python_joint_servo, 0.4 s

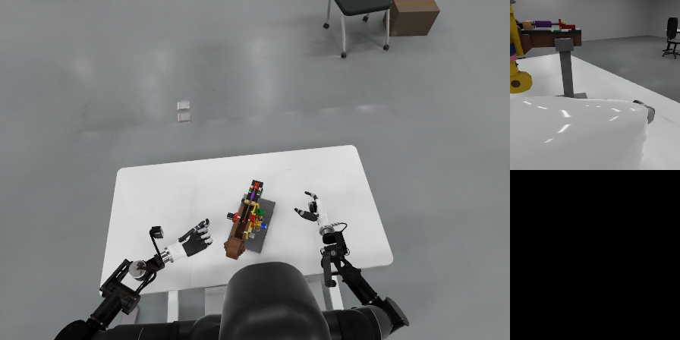R joints 6 -21 63 104 -73 -24 -30, 458 -197 153, 56 82 -11, 82 -57 1, 75, tips -63 118 188, -70 206 193, -55 135 143, -77 133 138, -98 136 136. L joints -5 56 -58 -106 -51 -16 30, 346 155 311, 40 -57 72, 52 -50 -69, 10, tips 23 138 189, 28 169 200, 30 137 150, 52 135 148, 72 138 148. Camera 2 -7 1229, 50 -1 -87, -6 -100 -2
right.servo_j([0.107, -0.368, 1.106, 1.807, -1.267, -0.425, -0.520])
right.gripper.move(0.075)
right.move_thumb(-0.063, 0.118, 0.188)
right.move_index(-0.070, 0.206, 0.193)
right.move_middle(-0.055, 0.135, 0.143)
right.move_ring(-0.077, 0.133, 0.138)
right.move_little(-0.098, 0.136, 0.136)
left.servo_j([-0.079, 0.969, -1.018, -1.851, -0.896, -0.284, 0.529])
left.gripper.move(0.010)
left.move_thumb(0.023, 0.138, 0.189)
left.move_index(0.028, 0.169, 0.200)
left.move_middle(0.030, 0.137, 0.150)
left.move_ring(0.052, 0.135, 0.148)
left.move_little(0.072, 0.138, 0.148)

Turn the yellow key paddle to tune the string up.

right.gripper.move(0.080)
right.move_index(-0.070, 0.205, 0.193)
left.servo_j([-0.189, 0.875, -0.894, -1.808, -0.316, -0.271, 0.293])
left.gripper.move(0.008)
